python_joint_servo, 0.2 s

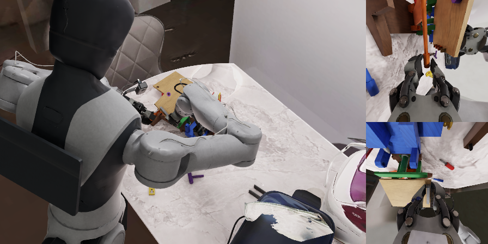R joints -11 -58 -3 -90 148 18 -45, 451 -9 107, 20 45 -87, -98 15 -15, 11. L joints 37 -44 -11 -80 -31 -18 -31, 426 76 97, 22 -88 -43, -19 -47 86, 16. Camera -613 -669 1398, 60 35 -72, 50 -87 0
right.servo_j([-0.197, -1.005, -0.048, -1.565, 2.586, 0.306, -0.791])
right.gripper.move(0.011)
left.servo_j([0.646, -0.762, -0.198, -1.400, -0.541, -0.314, -0.539])
left.gripper.move(0.016)

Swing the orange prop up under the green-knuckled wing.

right.servo_j([-0.198, -1.003, -0.048, -1.565, 2.584, 0.309, -0.786])
right.gripper.move(0.000)
left.servo_j([0.655, -0.778, -0.201, -1.395, -0.561, -0.332, -0.546])
left.gripper.move(0.013)
